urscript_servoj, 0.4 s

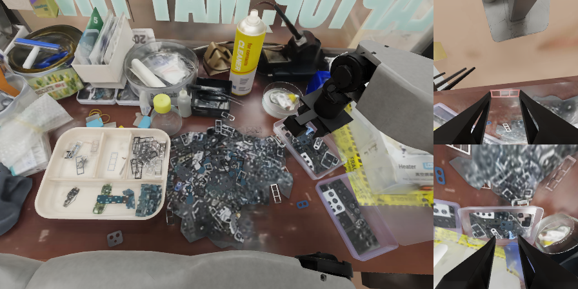R joints -47 -45 64 79 27 -2 78, 618 -283 76, -1 -1 -100, 89 47 -1, 41. L joints 44 15 -92 -102 -48 -13 86, 293 -154 46, 0 -1 -100, 22 98 -1, 51. Camera 323 -8 586, 45 -6 -89, -4 -100 5
servoj([-0.8226, -0.7910, 1.1181, 1.3733, 0.4747, -0.0286, 1.3687]) # right
rq_move(138) # right
servoj([0.7726, 0.2605, -1.6090, -1.7834, -0.8344, -0.2258, 1.4987]) # left
rq_move(111) # left

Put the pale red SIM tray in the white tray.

rq_move(137) # right
servoj([0.7736, 0.2628, -1.6057, -1.7840, -0.8290, -0.2175, 1.5092]) # left
rq_move(134) # left
